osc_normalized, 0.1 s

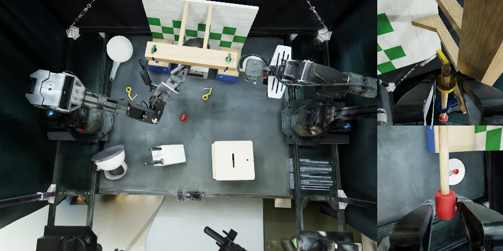R 117 -221 282, 37 19 -91, 93 -12 35, 24. L 145 33 288, 80 -54 25, -29 0 96, 23. Camera -200 22 1029, 18 1 -98, 2 -100 -1

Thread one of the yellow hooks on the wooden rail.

[0.000, 0.000, 0.000, 0.000, 0.000, 0.000, 1.00, -0.009, -0.075, -0.004, 0.000, 0.000, 0.000, 1.00]
